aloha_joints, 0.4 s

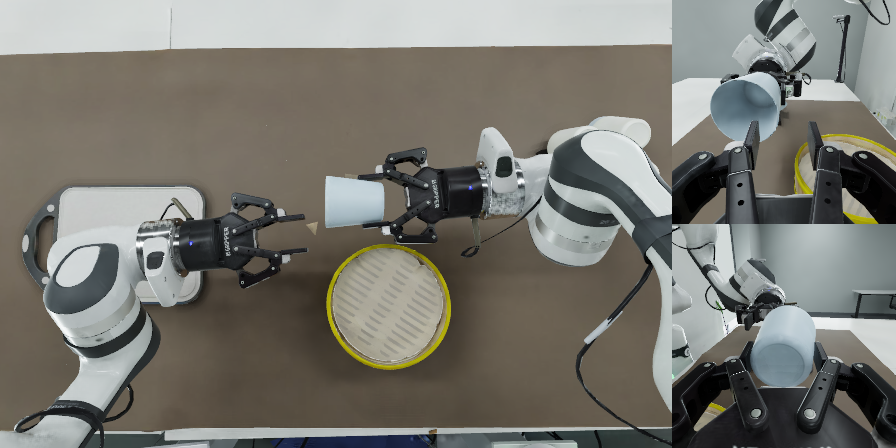R joints -1 17 14 -113 93 99 -131, 551 -22 269, -9 100 1, 100 9 0, 67. L joints -20 1 6 -133 -101 100 136, 506 74 270, 9 -100 0, -100 -9 0, 44. Camera 457 11 896, 10 1 -99, -2 -100 -2
[-0.349, 0.024, 0.103, -2.316, -1.769, 1.751, 2.367, 0.50, -0.010, 0.295, 0.239, -1.976, 1.622, 1.735, -2.287, 0.76]

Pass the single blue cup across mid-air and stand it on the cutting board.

[-0.349, 0.024, 0.102, -2.316, -1.769, 1.751, 2.367, 0.51, -0.011, 0.290, 0.239, -1.984, 1.621, 1.737, -2.284, 0.31]
